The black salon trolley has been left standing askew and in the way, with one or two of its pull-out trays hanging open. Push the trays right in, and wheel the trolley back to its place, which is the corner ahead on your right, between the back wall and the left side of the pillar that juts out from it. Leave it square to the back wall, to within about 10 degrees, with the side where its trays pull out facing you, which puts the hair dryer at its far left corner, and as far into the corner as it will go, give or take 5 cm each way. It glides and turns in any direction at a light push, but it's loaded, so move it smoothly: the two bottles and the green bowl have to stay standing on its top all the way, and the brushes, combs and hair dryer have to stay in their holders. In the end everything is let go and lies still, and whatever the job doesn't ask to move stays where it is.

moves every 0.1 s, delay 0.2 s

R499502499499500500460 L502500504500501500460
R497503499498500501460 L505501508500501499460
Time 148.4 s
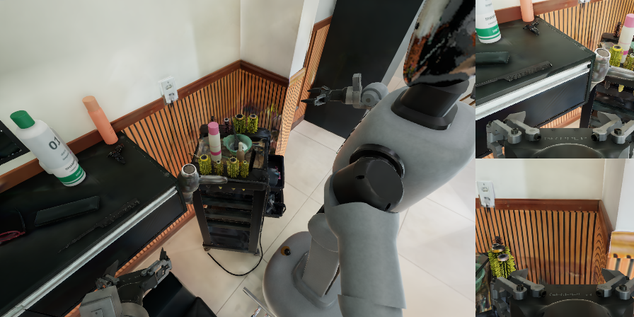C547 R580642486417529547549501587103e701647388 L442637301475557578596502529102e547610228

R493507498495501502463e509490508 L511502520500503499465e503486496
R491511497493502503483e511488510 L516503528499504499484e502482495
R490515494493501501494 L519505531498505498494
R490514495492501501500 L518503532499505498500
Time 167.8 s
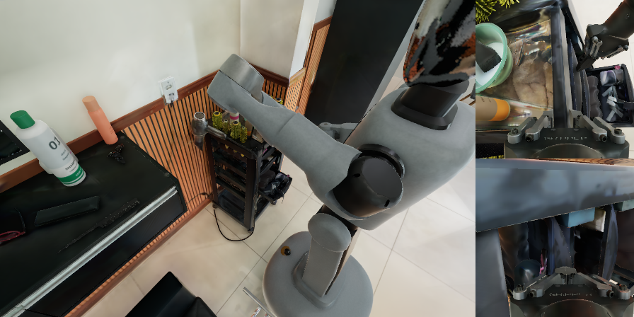C547 R553722475427564525552575459000e689652419 L539691455500588548569535437023e497562366

R497496504 L499504496
R497496504 L499504496
R497496504 L499504496
R497496504 L499504496
R498496504 L499504496
R498496504 L499504496
R498496504 L499504496
R501500502 L499504496
R504505499 L499504496
R512515493500501499500 L500504496
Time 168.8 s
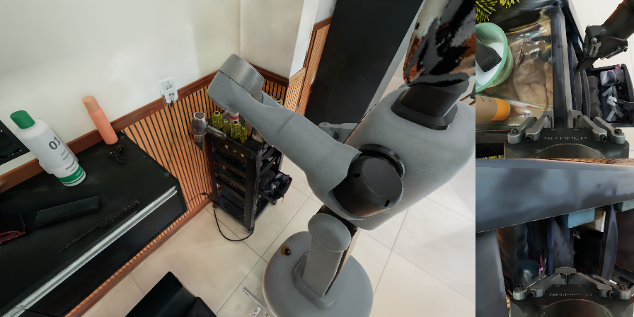C547 R553723475427563525551575459000e689653419 L538691455500588548569535437023e497562366

R519525486498501498500 L500504496
R521530482497500497500 L499504496
R521531481498500496500 L499504496
R521530482498500497500 L500504496
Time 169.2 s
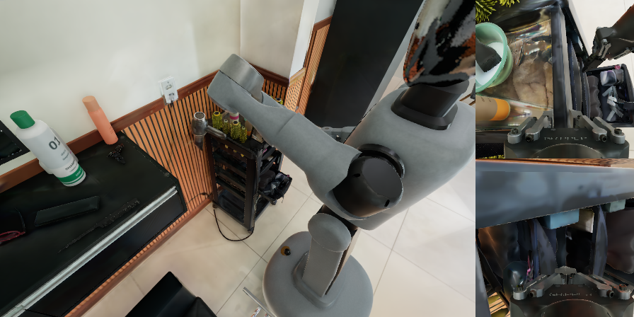C547 R558729471428564526552575458000e691652416 L538691455500588548569535437023e497562366

R522530481497500497500 L500504496
R523531483498500497500 L499504496
R521530482498500497500e504501485 L499504496
R522531481497500496500e503502484 L500504496
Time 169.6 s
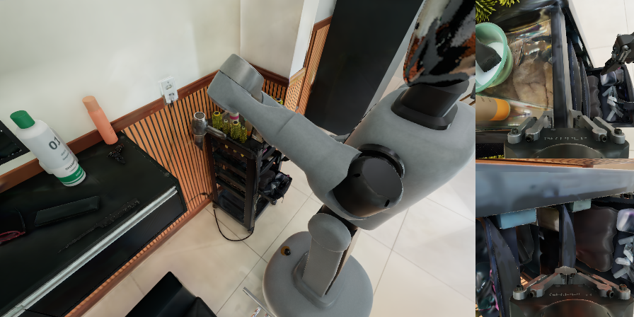C547 R566740465430567525553573457000e693651412 L538691455500588548569535437023e497562366

R521529483497501497500 L500504496
R522528484498501497500 L499504496
R523529482498500497500 L499504496
R522530481498500497500 L500504496
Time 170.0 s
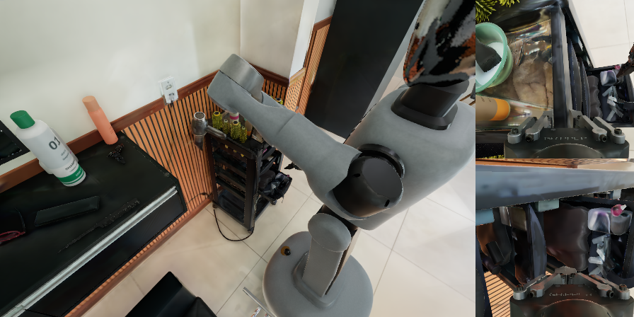C547 R573750458432570523556569454000e694652407 L538691455500588548569535437023e497562366

R522530481498500497500 L500504496
R522530480497500497500 L499504496
R523530481497500497500 L499504496
R519532484498500497500 L500504496
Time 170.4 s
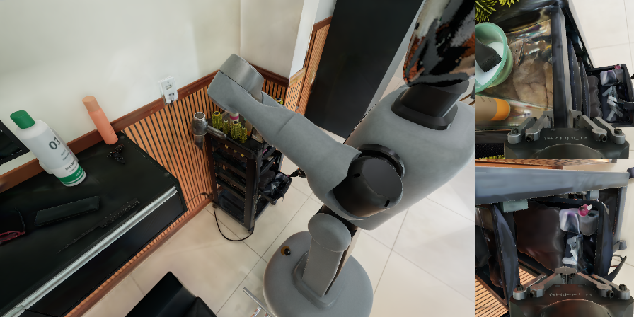C547 R581761452434572522557567452000e695652404 L538691455500588548569535437023e497562366

R516535487498500497500 L500504496
R509536492 L499504496
R505537498e479518493 L499504496
R502538500e475520494 L500504496
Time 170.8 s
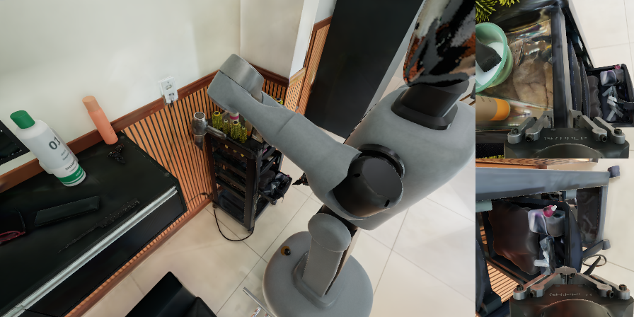C547 R586775447436574520559564451000e690656402 L538691455500588548569535437023e497562366

R501538502 L500504496
R498528505 L499504496
R495519506 L499504496
R491508509501500500500 L500504496
